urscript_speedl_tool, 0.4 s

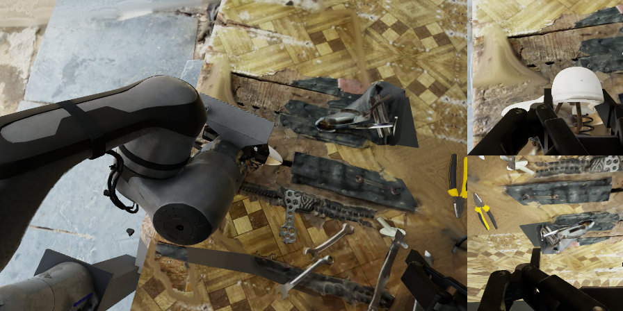R 296 426 -61, 16 88 45, -95 1 32, 89. L 26 607 203, 26 75 60, 92 0 -40, 50. Camera 819, 0 97 23, 100 0 0

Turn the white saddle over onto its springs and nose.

speedl(in_tool([0.000, 0.000, 0.000, 0.00, 0.00, 0.00]), a=5) # right
rq_move(0) # right
speedl(in_tool([-0.022, -0.001, 0.022, 0.00, 0.21, 0.00]), a=5) # left
rq_move(226) # left
